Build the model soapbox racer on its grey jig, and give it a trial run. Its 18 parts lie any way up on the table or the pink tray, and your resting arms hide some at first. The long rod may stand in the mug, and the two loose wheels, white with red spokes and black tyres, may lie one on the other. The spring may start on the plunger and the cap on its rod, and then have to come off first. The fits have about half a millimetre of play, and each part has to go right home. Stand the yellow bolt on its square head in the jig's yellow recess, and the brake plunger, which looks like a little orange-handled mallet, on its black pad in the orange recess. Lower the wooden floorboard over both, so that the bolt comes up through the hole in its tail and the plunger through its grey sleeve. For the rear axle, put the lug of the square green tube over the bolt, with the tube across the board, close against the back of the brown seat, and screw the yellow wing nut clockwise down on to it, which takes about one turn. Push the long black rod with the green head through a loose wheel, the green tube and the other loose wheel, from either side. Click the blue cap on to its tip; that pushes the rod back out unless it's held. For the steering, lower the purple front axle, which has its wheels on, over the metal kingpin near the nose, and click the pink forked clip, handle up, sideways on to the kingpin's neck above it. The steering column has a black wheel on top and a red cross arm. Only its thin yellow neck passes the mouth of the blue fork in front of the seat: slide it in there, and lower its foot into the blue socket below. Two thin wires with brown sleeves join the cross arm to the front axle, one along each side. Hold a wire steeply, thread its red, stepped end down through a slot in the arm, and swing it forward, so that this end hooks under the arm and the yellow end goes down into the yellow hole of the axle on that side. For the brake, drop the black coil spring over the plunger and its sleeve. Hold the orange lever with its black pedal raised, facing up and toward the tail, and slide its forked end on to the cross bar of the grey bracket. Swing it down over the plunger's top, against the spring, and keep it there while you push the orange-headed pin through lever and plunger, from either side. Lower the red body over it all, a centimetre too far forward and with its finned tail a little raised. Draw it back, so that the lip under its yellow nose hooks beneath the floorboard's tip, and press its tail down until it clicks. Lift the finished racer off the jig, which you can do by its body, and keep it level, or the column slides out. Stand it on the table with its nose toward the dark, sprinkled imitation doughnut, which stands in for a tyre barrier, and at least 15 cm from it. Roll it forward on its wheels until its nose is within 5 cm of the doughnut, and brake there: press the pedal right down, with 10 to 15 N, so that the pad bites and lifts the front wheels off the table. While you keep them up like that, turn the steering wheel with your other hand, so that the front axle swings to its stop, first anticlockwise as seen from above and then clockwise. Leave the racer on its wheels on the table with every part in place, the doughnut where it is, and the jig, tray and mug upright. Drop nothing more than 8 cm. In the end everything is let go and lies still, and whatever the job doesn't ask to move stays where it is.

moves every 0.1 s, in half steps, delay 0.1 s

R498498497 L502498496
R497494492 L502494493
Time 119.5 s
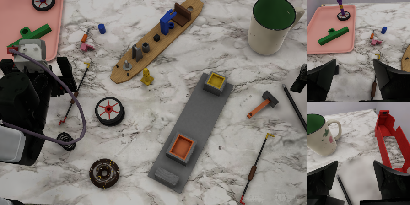C565 R590649339533514593595497467087 L429657345496522597600500504087

R493484480 L502486479
R491472469 L501474469
R487446460498498501500 L503446458499500498500
R482432453494496502500 L507428452494502499500
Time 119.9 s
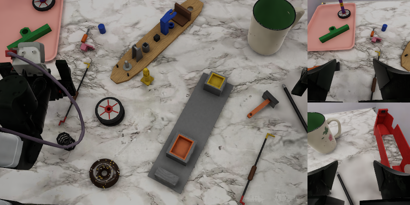C565 R590647336533515593594497467087 L428656342496523597600500504087

R484422449478494504500 L503414448482502499500
R485424446462490506500 L499418443469500499500
R480422460443486508500 L501418452449502499500
R474422462430480510500 L506418455438504497500
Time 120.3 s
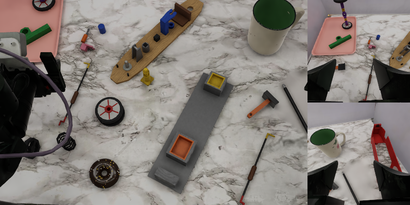C565 R588628331531512594595498469087 L429636337497520598600499503087

R458428464421476512500 L513424450426506498500
R447430460420476513500 L520428440423508498500
R433436461424476512500 L527432432425508497500
R423442458427478513500 L529436428428508497500
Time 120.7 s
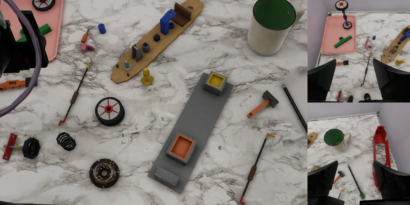C565 R584608331522537590598495479087 L430612334499540592600498502087

R421448459436478511500 L531444429432508496500
R430444460442484509500 L530446430439506496500
R447456460453488508500 L522458436449504496500
R458464461462492506500 L518468441458504497500
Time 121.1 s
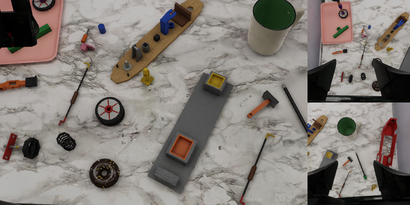C565 R573596330510561579599495491087 L434596329502561579600498500087

R472480463471496505500 L513484450468502497500
R480486470480496503500 L511490462475502496500
R486490478488498504500 L508498471483502498500
R491490484495498504500 L508496481490502497500
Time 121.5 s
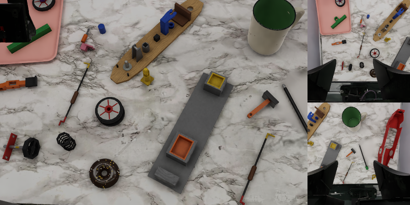C565 R569594327507571570600495495087 L435592324502572569600498499087

R490486490 L508494487
R492482496 L510490493
R492482499 L509488496
R492480499 L510488497
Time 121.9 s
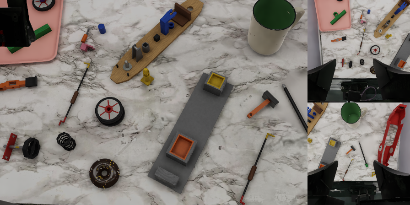C565 R569594325507573567600495495087 L435593322502575566600498499087

R492482499 L509488498
R494488499 L507492500
R497496500
hold
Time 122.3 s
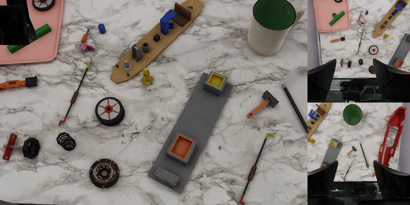C565 R568592325506572569600496496087 L436591322504574567600496499087

hold
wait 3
R497504500500498497500 L498496497500500500491
R496508498501496494500 L498490494500500500491
R486526495504488485500 L506490491500496500485
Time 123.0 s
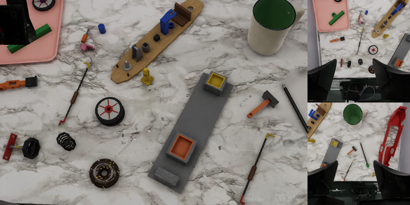C565 R568592325505572569600496496087 L436591321504574567600496499082

R481544492508482477500 L513490490499494498491
R473576488514470459500 L533514497494488499485
R469590489523460448500 L545532506492480499490
R462602493532452436500 L567566522490468500484
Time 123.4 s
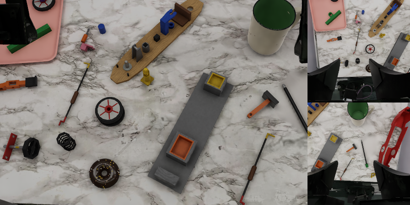C565 R562601321504572569599487508087 L441590320506575566600494498065

R458604501539446428500 L579590535487460500490
R456608508543444425500 L589610545487452500485
R453608511547442422500 L593620557490446500491
R451604512548442424500 L596618560493444500484
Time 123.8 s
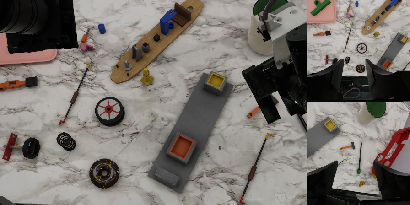C565 R553622316501565576582456537087 L458602323499581558599494509048

R450598510549442425500 L597616559496444498490
R452586509549446433500 L599608561498444497491
R453580511546450438500 L601596564502446496500
R460562510541460449500 L589594561505450496500
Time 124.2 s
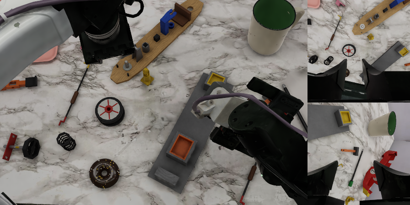C565 R545642313493554584544426551087 L477622331487587548595498531034

R468542511537470459500 L570602553503456498500
R480514513532480476500 L533608540501464502500
R488502511528488487500 L513604540506470501500
R502494509521496494500 L495586536508480501500
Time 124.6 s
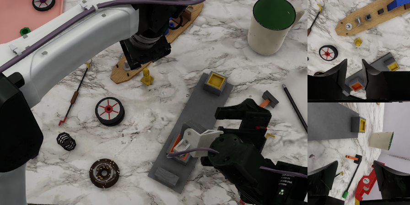C565 R539651313487546588517414548087 L491639338480589542588498547033

R509494506515500496500 L483578530510486503500
R514498502509502496500 L476562521506492505500
R519502498506504495500 L474548519506494508500
R520506497505504494500 L475530516506494508500
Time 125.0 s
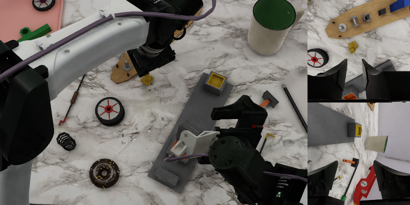C565 R537649315484541590516412544087 L493649340480588542586495551033

R522508496504504492500 L472520513504496509500
R519508496502504493500 L470518507503496510500
R513506498 L468518504501496512500
R504502499 L467518503501496512500
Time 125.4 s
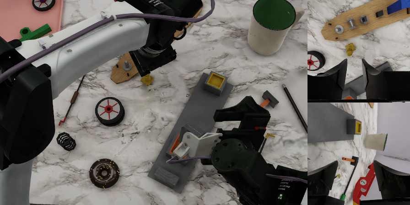C565 R539650314486540591515410542087 L494651341482588544586492551033

L467516503500496513500
L470514503500496510500
L481504504500498507500
L487504500
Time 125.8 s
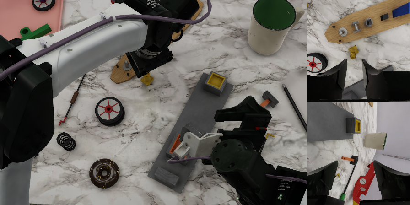C565 R539650314488540591515410541087 L491653342478587544585495553033

L496502498
hold
hold
hold
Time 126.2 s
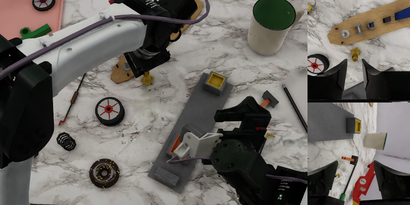C565 R539650314487540591514410541087 L490653342476587544585496553033

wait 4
L500508497
L500514497
L500526500496500498500
L502532503
L505532506
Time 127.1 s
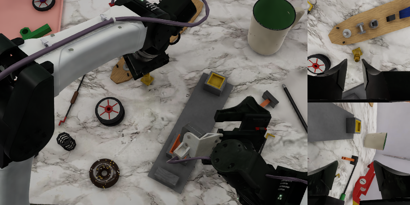C565 R539650314487540591514410541087 L489655341475587543585498553033

L508528507500502493500
L507522510501502492500
L511518512501500492500
L511516512501500492500
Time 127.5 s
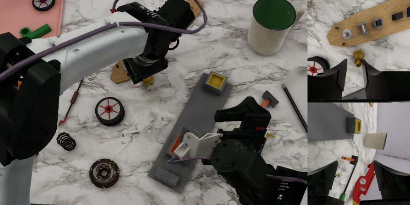C565 R539650314488540591514410542087 L488659341475587542585500552033

L513516510501500492500
L510518507500500493500
L509514506500500493500
L509512506500500493500
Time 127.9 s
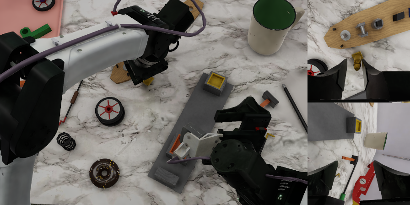C565 R539650314488540591514410542087 L488662342475587542585499552033

L509508506500500493500
L509504506500500493500
L511502504500500493500
L511502504500500493500
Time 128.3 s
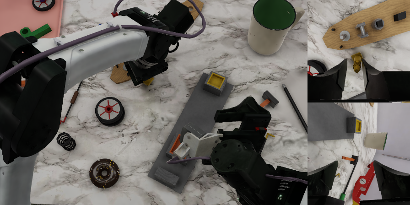C565 R539650314488540591514410542087 L488663342475587542585499552033

L508502504500500493500
L507502502
L504500502
hold
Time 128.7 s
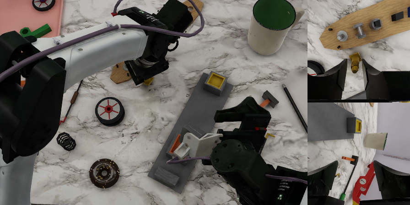C565 R539650314487540591514410542087 L489663342478588542585496552033

hold
hold
L500500500501500502474
L500500500501500502474
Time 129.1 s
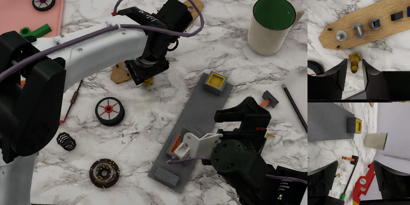C565 R539650314487540591514410542087 L489663342478588542585496552030

L499500498501500502482
L500500500501500502492
L498500501501500502492
L498500501501500502492
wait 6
L497492500
L497486500
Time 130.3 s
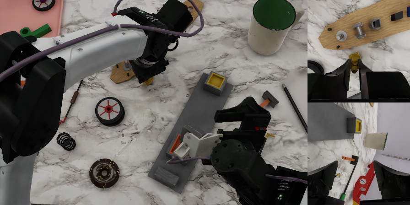C565 R539650314487540591514410542087 L489663343478588542585496552016

L502470499
L505454496500502500490
L516432495501510502490
L529412498503518500490
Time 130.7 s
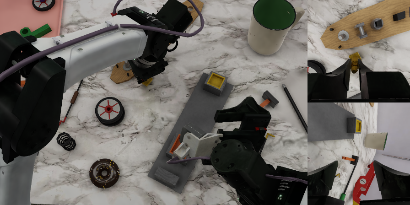C565 R539650314487540591514410542087 L489662342477588541585498552016

L554398495507534502490
L569394488508548504490
L583400480510566507490
L590406480512578509490
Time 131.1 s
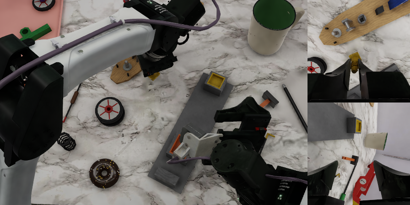C565 R539650314487540591514410542087 L495654341481587546592499539016

L595420483513590510490
L604422492518600507490
L613428497520606503490
L620434497518610501490
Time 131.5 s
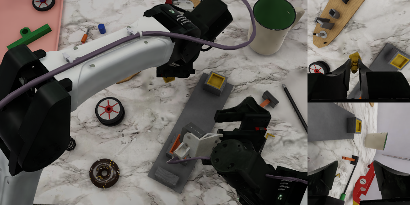C565 R539650314487540591514410542087 L503651336493585552600509499016

L625436493517608500490
L627440489516606498490
L623446490514594495490
L620454492512584493490
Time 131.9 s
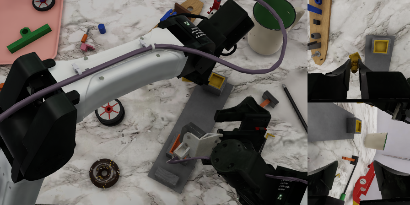C565 R539650314487540591514410542087 L512649335513584553587516453016

L602476496510564493490
L584496494505550494490
L564506495504534492490
L553502497503524488490
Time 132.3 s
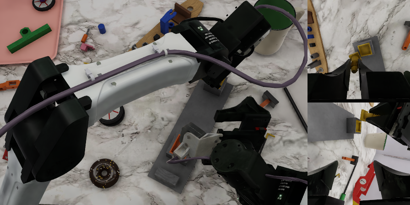C565 R539650314487540591514410542087 L520650335526583549570520431016

L547492499504516485490
L542492499504512485490
L534496495500510487490
L528496491499510488490
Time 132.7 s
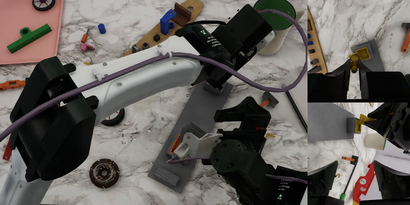C565 R539650314487540591514410542087 L522651336529582550566521428016

L528494491497508490490
L528492491497508490490
L528490491497508490490
L528488491497508490490
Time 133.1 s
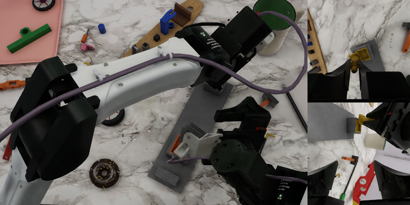C565 R539650314487540591514410542087 L522652336529582550566521428016

L527488492499506488490
L522488496500504490490
L516488498501502494490
L507490502
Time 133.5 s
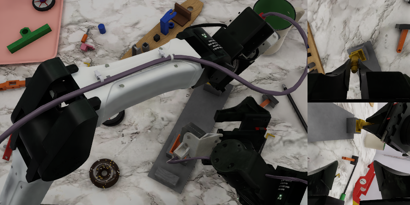C565 R539650314487540591514410542087 L525652335533581548564517426016

L502490503
L501490504
L500494503
hold
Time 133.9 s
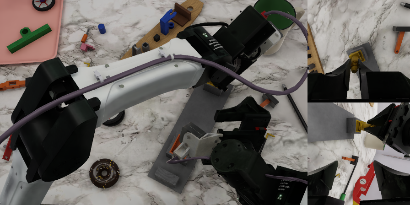C565 R539650314487540591514410542087 L526651335535580548564517425016

L496502501
L494502499
L494502499
L494504499
L496504498
L497502500
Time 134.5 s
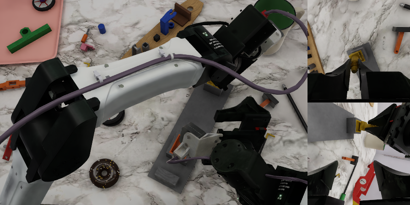C565 R539650314487540591514410542087 L526651335535580548564517425016

hold
hold
hold
L500502503
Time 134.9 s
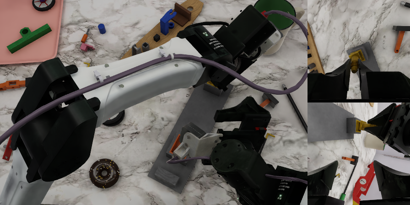C565 R539650314487540591514410542087 L526651335534581548564517425016

L500502503498498501490
L498506504494496505490
L496508505490496507490
L494512502490494507490
L489516496489496508490
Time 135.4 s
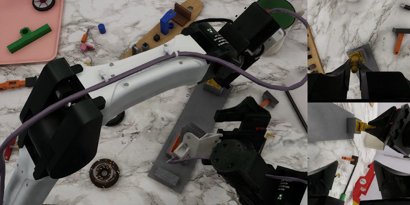C565 R539650314487540591514410542087 L527651336533582547564517425016

L488518494492496506490
L491516494494496505490
L490512497
L493510498
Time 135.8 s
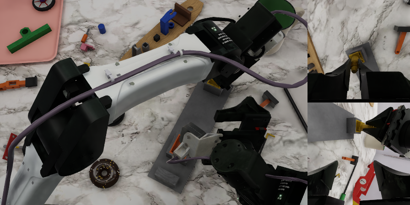C565 R539650314487540591514410542087 L527652336530584545564517425016

L494506499
L497504500
L497504500
L497504500
L497504500
L496504501
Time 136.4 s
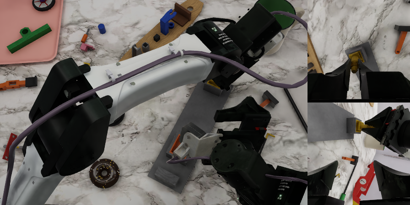C565 R539650314487540591514410542087 L527653335529585545565517426016

L496504501
L496504501
L496504501
L496504501
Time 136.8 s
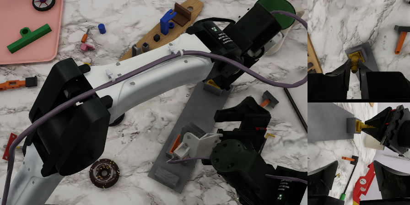C565 R539650314487540591514410542087 L527653335529585545565516426016

L496504501
L496504501
L496504501
L498504497
L501504494
L503504490
L502506489497500502490
L504506485
L504506482495500504490
L502508483492498503490
L500508487490498503490
L499510488484498502490
